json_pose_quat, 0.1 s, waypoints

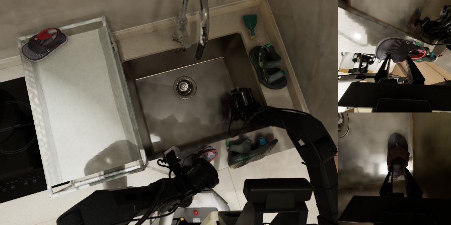R 444 -129 77, 27 1 -96, 3 -100 0, 26. L 226 82 304, 30 -34 -89, 51 -73 45, 35. Camera 295 194 1054, 14 -3 -99, -2 -100 3
{"right": {"position": [0.444, -0.129, 0.077], "rotation": [0.001, -0.990, -0.016, -0.137], "gripper": 0.026}, "left": {"position": [0.226, 0.082, 0.304], "rotation": [0.214, 0.926, 0.297, 0.091], "gripper": 0.035}}

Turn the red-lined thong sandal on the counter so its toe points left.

{"right": {"position": [0.444, -0.128, 0.078], "rotation": [0.000, -0.990, -0.020, -0.139]}, "left": {"position": [0.226, 0.085, 0.304], "rotation": [0.227, 0.951, 0.196, 0.080], "gripper": 0.000}}
